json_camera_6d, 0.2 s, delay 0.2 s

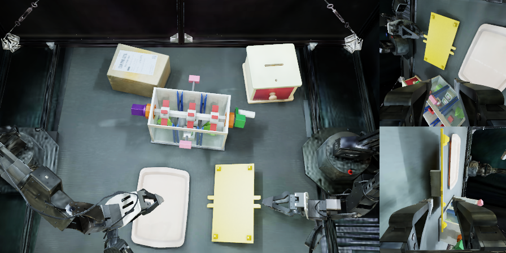R 214 211 993, -93 7 37, -37 -37 -85, 31. L -83 179 847, 68 8 73, -68 44 59, 35. Camera 1066, 0 -37 -93
{"right": {"position": [0.214, 0.211, 0.993], "rotation": [-0.078, 0.925, -0.371, -0.367, -0.372, -0.853], "gripper": 0.031}, "left": {"position": [-0.083, 0.179, 0.847], "rotation": [0.273, 0.894, -0.356, -0.681, 0.440, 0.585], "gripper": 0.035}}

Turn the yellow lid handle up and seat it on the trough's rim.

{"right": {"position": [0.193, 0.211, 1.003], "rotation": [-0.079, 0.926, -0.368, -0.367, -0.370, -0.853], "gripper": 0.030}, "left": {"position": [-0.083, 0.180, 0.847], "rotation": [0.272, 0.894, -0.357, -0.680, 0.441, 0.586], "gripper": 0.035}}
